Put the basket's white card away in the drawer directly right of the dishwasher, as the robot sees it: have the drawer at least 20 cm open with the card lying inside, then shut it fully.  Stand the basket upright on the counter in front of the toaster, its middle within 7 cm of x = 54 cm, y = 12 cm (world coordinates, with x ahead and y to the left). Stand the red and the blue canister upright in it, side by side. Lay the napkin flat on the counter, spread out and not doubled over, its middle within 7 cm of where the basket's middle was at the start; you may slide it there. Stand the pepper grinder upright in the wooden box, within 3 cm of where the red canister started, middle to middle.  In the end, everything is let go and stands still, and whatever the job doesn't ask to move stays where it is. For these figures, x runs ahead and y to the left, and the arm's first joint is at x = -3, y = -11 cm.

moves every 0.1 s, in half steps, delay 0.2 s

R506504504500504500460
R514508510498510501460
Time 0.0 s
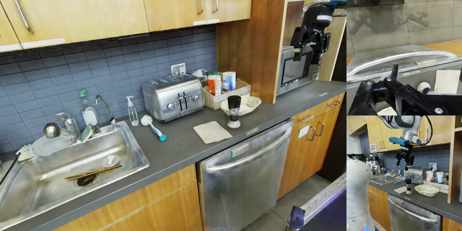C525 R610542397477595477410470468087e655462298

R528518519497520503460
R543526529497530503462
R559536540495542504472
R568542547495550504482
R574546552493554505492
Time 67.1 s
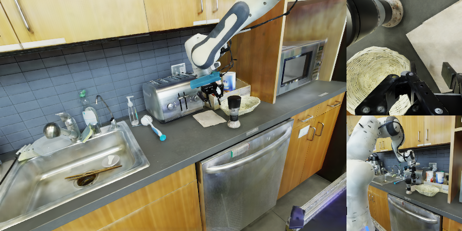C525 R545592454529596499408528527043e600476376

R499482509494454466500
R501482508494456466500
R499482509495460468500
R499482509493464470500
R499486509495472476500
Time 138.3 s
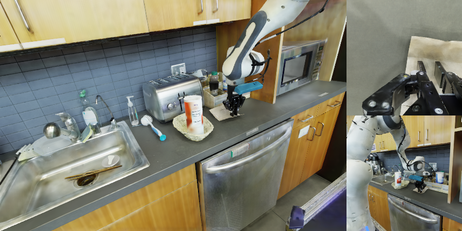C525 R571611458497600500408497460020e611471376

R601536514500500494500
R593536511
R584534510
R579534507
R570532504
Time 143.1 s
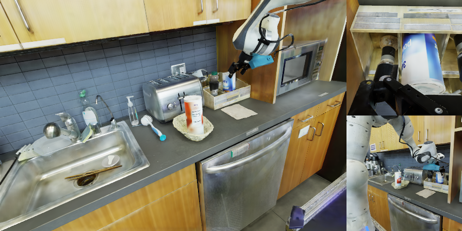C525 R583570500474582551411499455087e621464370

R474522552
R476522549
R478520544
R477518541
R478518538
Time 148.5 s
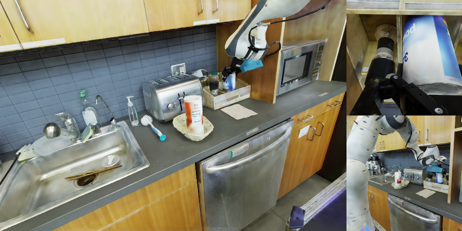C525 R577576512474582551411499455075e617472380

R499384504
R497372503
R497388503
R497410503
R500434500
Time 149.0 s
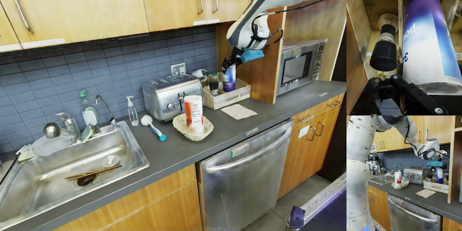C525 R578562512474583550411499455075e618468375

R503448497
R509462478
R515472460
R522478432
R528482413
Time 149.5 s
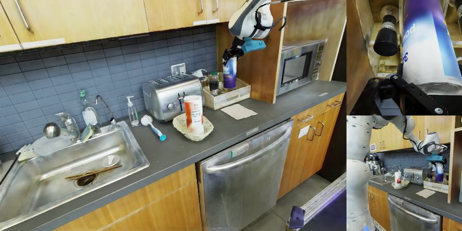C525 R578552510474583550410499455075e620464369

R527480418
R515480413506500500490
R504480411508498499490
R477482413508500499490
R454484417507500502490
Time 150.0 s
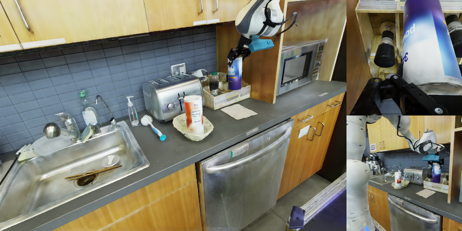C525 R582552497474584548410498455075e624459360

R457482441507500502490
R445484454508500504490
R437484461509500501490
R422486462510502503490
R437484472508500504490
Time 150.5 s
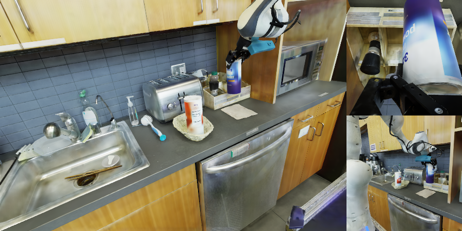C525 R575553483475584548411499455075e626456352

R432484472508500504490
R430482472508500504490
R420482468508500504490
R430482472508500505490
R425482470507500506490
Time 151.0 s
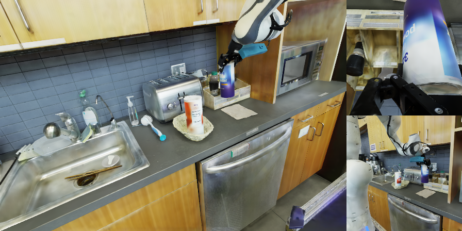C525 R563554476476584548411500455075e624456350

R423484469507500506490
R413484466507500506490
R426484474507500506490
R424486473507498506490
R419488472506498504490
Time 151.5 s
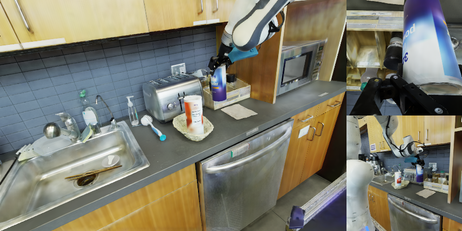C525 R550554469476584549410501456075e623456349

R409490467506498504490
R421490476504500505490
R415492478
R411494479
R402494476
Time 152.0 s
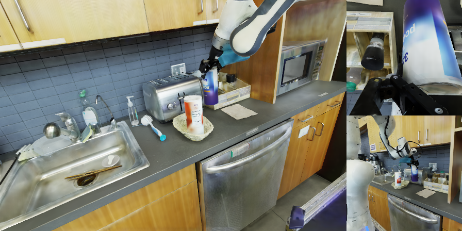C525 R538555460475583550410501456075e621456348

R413494485
R413498483501508502490
R410502482503514501490
R404504478503516503490
R413502483503514503490
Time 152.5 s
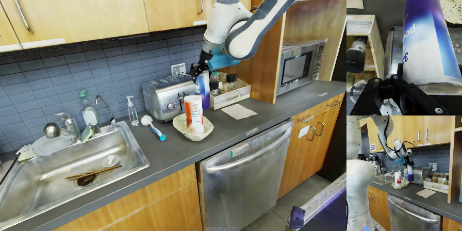C525 R526556453477583551409500458075e618457349

R421504487501514504490
R431504491501516504490
R438504495503516501490
R442502493503514501490
R445502497503510501490
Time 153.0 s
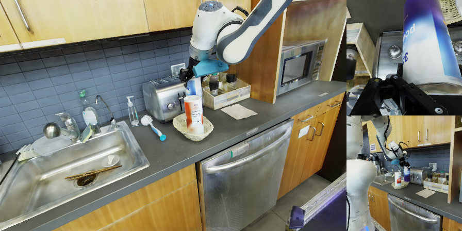C525 R516559447482583553405500468075e613458351

R453498500501506504490
R456498503501504504490
R460496502501504502490
R460498500503506501490
R456498497503506501490
